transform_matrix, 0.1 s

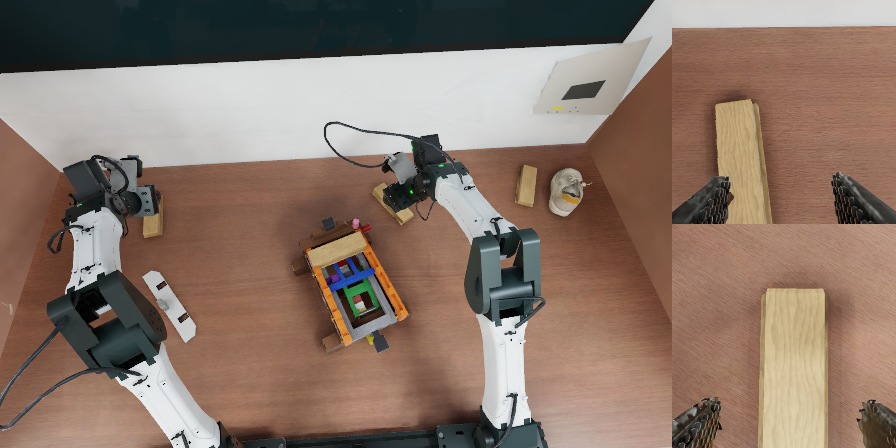R 575 -151 67, 43 26 -87, 51 -86 0, 64. L 570 476 136, 68 2 -73, 1 -100 -2, 49. Camera 57 43 865, 48 -3 -88, -7 -100 -1
right matrix: 0.745 0.512 0.429 0.575 0.444 -0.859 0.255 -0.151 0.499 0.000 -0.867 0.067; gripper: 0.064
left matrix: 0.731 0.012 0.683 0.570 -0.007 -1.000 0.024 0.476 0.683 -0.023 -0.730 0.136; gripper: 0.049

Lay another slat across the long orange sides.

right matrix: 0.743 0.513 0.429 0.576 0.445 -0.858 0.255 -0.151 0.499 0.001 -0.866 0.067
left matrix: 0.723 0.095 0.685 0.586 0.078 -0.995 0.057 0.506 0.687 0.012 -0.727 0.102
